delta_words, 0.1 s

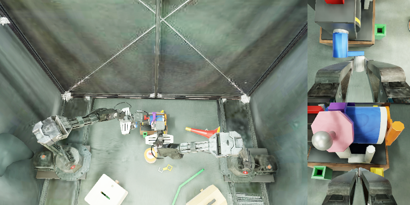R 32 1176 392, -5 75 66, 100 3 4, 0. L -111 1170 433, 42 91 2, 4 0 -100, 14. Camera 1245, 1 89 45, 100 -1 0

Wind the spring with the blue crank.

R right 4 down 11 near 2 tipnear 1 tipright 1 L right 1 up 1 tipaway 0 close 3
